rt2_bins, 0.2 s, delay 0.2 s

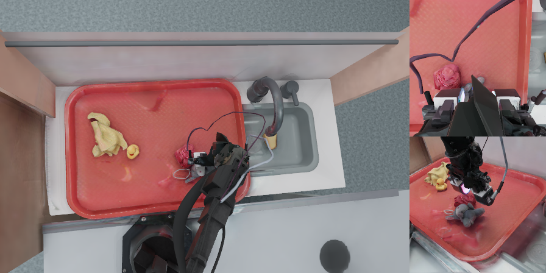R 200 -118 141, 17 1 -99, 7 -100 0, 36. Camera 153 2 760, 14 -16 -98, -1 -99 16

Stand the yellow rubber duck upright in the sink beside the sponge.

0 133 154 126 128 127 177 57
